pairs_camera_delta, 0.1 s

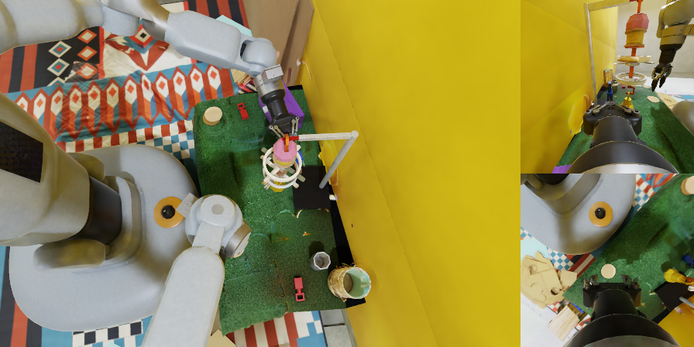R -74 181 765, 1 34 94, 58 -77 28, 72. L 98 -39 818, 33 94 2, -94 33 -12, 2. Camera 848, 0 -35 -94

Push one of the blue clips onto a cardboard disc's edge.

R: position x=+0 y=+0 z=+0 rotation rx=+0.0 ry=+0.0 rz=-0.1 grip=+1 | L: position x=-3 y=+1 z=+0 rotation rx=+0.0 ry=-0.2 rz=+0.0 grip=-2
